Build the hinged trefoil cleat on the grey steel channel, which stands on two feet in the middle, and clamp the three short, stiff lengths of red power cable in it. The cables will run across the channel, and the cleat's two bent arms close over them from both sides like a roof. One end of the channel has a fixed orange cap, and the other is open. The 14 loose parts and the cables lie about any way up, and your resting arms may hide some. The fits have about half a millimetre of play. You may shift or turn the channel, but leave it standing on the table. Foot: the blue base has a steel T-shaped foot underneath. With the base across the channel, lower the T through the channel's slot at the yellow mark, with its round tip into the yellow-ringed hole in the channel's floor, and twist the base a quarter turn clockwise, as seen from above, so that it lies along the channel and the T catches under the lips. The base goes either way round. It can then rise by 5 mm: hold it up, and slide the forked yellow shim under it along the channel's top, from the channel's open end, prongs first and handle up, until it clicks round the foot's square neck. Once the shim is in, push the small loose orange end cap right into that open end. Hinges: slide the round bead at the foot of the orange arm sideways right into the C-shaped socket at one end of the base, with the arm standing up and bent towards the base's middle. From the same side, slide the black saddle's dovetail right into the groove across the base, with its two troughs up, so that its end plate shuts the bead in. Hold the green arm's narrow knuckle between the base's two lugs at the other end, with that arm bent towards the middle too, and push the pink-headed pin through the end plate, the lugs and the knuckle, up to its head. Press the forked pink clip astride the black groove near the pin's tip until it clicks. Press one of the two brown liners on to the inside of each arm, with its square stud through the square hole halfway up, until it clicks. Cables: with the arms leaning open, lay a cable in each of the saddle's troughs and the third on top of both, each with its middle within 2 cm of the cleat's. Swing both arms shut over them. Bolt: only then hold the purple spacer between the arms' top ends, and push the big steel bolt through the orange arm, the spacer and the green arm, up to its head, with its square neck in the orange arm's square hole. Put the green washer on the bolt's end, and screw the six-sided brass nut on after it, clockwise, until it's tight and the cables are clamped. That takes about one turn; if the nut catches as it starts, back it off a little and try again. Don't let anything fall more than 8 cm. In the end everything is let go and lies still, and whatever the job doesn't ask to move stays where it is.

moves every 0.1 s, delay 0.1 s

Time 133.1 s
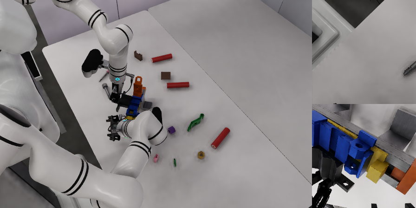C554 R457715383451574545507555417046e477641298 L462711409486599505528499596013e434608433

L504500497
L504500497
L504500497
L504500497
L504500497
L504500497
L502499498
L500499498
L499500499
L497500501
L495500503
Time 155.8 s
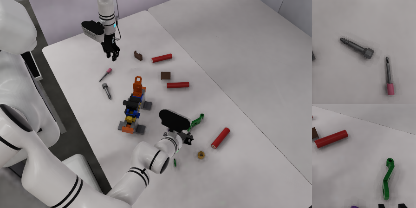C554 R528718379535571562587500451024e474639285 L452710465495600495421499561026e409607461

L496506506500496500500
L497505504500497500500
L497505505499497500500
L498505505499496500500
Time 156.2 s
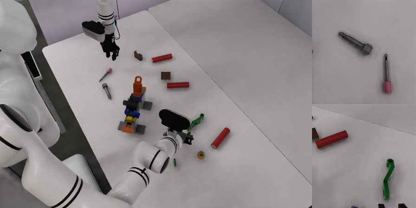C554 R528718379535570562587500451024e474639285 L451712468496600494418500557026e408609461

L498505504500496500500
L499503501
L498501501
hold
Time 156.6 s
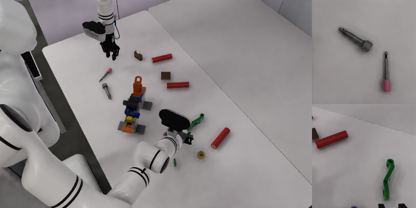C554 R528718379535570562587500451024e474639285 L451713469496600494416500554026e408609461

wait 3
R505504507
R509508514
R508510520
R507509519
R505507516
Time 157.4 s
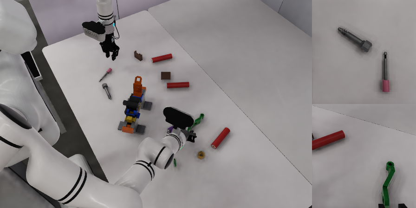C554 R532722384535571561587499450024e478639292 L451713470496600494416500554026e408609461

R504506513
R503507510
R503506508
R503504507
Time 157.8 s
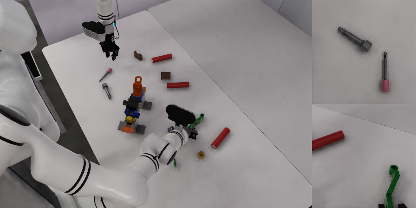C554 R534725387535571561587499451024e480638297 L451713470496600494416500554026e408609461

R501502505
R501503505500500500488
R501505505500500500488
R500504505500500500493
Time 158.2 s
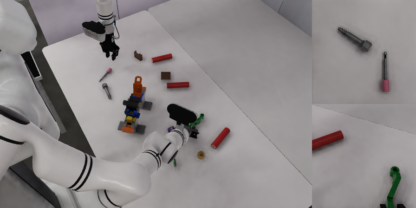C554 R535726389535571561587499451017e482637301 L451713470496600494416500554026e408609461

R500502504500500500495
R500502503
R500502502500500500489
R500501501501500500492
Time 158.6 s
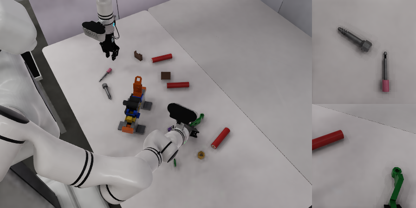C554 R536727390535571561587499451008e482637303 L451713470496600494416500554026e408609461

R499501500501500500493
R500501499500500500493
R501501499499500500493
hold
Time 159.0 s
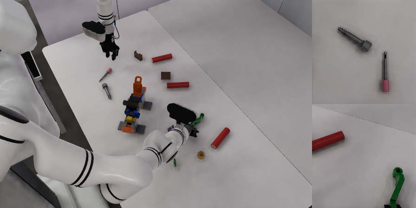C554 R535727391535570562587499451008e482636303 L451713470496600494416500554026e408609461

hold
hold
hold
R500495499 L497508495
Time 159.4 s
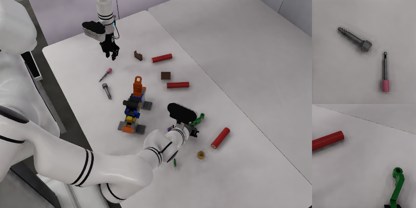C554 R536727391535570561587499451008e482636303 L451713470496600494416500554026e408610461

R500490499 L494516491
R501486499 L492521489
R500488498 L493520489
R500490498 L495516490
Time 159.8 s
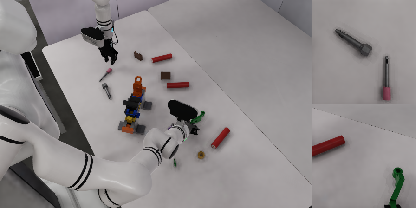C554 R535722391535571561587499451008e482637300 L448720467496600494415500553026e406613460

R500495499 L497514493
L499513496
L499512498
L499510498
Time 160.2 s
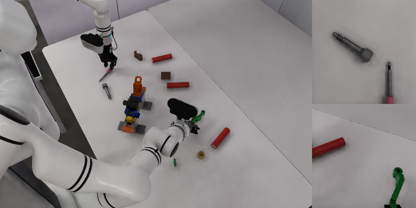C554 R535721391535571561587499451008e481637299 L448725465496600494415500553026e406616459

L499506497
L499506498499500501492
L500507499499500500492
L501506497500500500495
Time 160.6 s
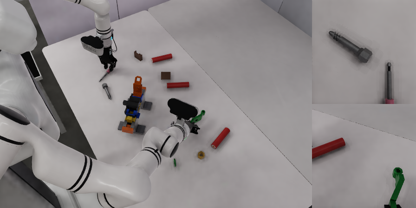C554 R535721391535571561587499451008e481637299 L447728465496600494415500553020e407618458

L501505497500501500493
L500504499500501500494
L501503499500501500489
L501502499500500500492
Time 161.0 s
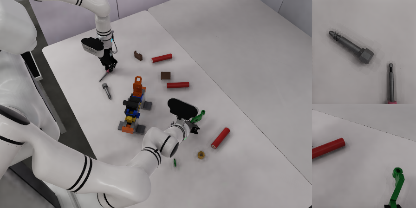C554 R535721391535571561587499451008e481637299 L447729465496600494415500553014e407618457

L500501498500500500493
L500501498500501500494
L500501499500501500494
hold
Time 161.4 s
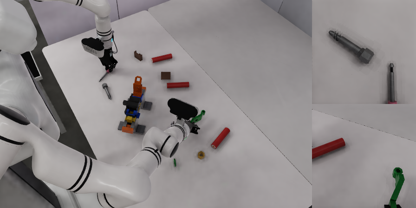C554 R535721391535571561587499451008e481637299 L447729465496600494416500554013e407618457

hold
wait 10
R497492500501501503493 L500493498
R493484500502501505493 L500484498
R489478499503502509493 L501478496500495500490
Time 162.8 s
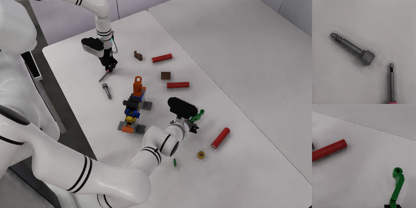C554 R534718391533571562587503450008e482636297 L447726463496600493416500554013e406617459

R485477497503503513493 L501477492500490500490
R483475498503504515493 L501481486499487500490
R481476498503504516493 L501484482498484501490
R480478498503504517493 L501487479498483501490
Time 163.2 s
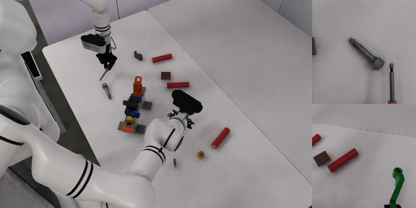C554 R525708391520573565581525446008e485631292 L448719457496599491406500534013e404612462

R480480498502505518493 L502489478498483501490
R480481500502504517493 L502490479498483501490
R479481501502503517493 L502490479498483502490
R479482501501504518493 L502491478498483502490
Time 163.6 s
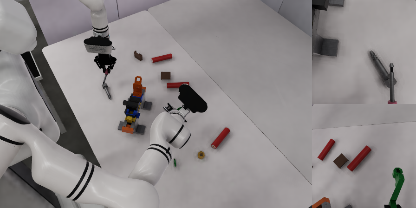C554 R517701391507575566569545443008e487628290 L448715449497599487400499510013e403610463

R479483501500504517493 L503491477498483501490e497502501
R478484502499504517493 L503492478498483501490e497504500
R478485501499504517493 L500494478497483503490
R479485502499504517493 L501494476497483503490
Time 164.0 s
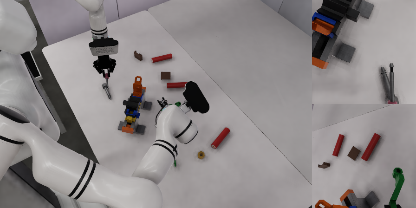C554 R507694391490574566548562438008e489625290 L449712439499599483403495478013e402610463

R479487501498504517493 L502494475497483502490
R479488501497503517493 L503495475498483502490
R479488501497503517493 L502495477498483503490
R478489502497503517493 L502495476497484503490
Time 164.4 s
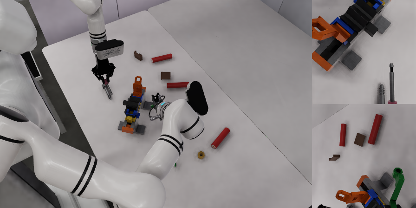C554 R498689391475572565526569433008e491623293 L449709429500598479413489452013e403611463

R477490502496503518493 L503496476497483503490
R477491503495503518493 L503496475497483503490
R477492503495503517493 L503496475497484503490
R476494503495503517493 L503497475497484503490e502510495
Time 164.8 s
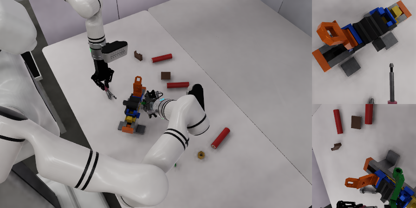C554 R489686391460568562503568427008e492623297 L450708420500597475431482430013e404612462

R476496502494502517493 L503498476497484503490e502511495
R476499502493502516493 L500500475497484504490
R477500503494502515493 L501500476497484504490
R485501502496500509493 L501499484498491502490
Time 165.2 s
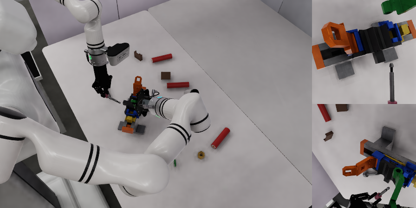C554 R480685392447562558484560421008e492623302 L451708410502596471453476415013e405615460

R489504501497500506493 L501500488498493502490
R490505502497500507493 L502501487498491503490
R490506501497500507493 L502501486498492502490
R492503502498500504493 L502501490499494501490
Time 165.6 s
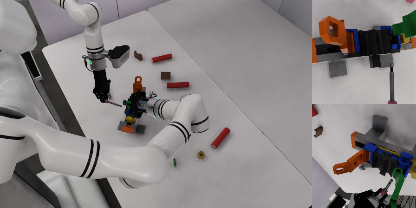C554 R477687392443560556479555419008e492624306 L451708406502595469463472411013e406616459

R495501501 L501501492499496501490
R498500501 L500502492499496501490
L500503492499495501490
R498499500 L500503492499496501490
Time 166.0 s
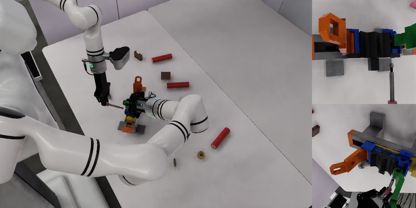C554 R476688392441559555478553418008e491625307 L452709403503595468472470409013e406618458

R498499500 L500503492499496501490
L500502495
L500500498
hold
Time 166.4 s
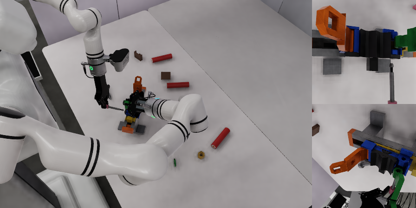C554 R475688392441559555478553418008e491625307 L452709401503595468476469408013e406619458

hold
R499503500 L502500498
R499506500501499499493 L504500497499500498490
R499507500 L503500498
R500508500
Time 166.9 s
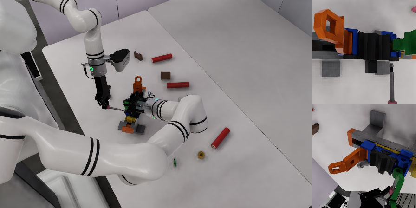C554 R475689392441559555479554419008e491625308 L453710401505594467476469408013e406619457

R500508500
R499507500
R499507501
R500507501
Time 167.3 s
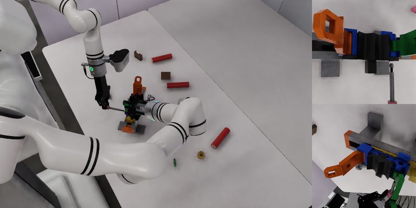C554 R475692392441559555479554419008e490627309 L453710400505594467476469408013e406620458

R500504501
hold
hold
hold
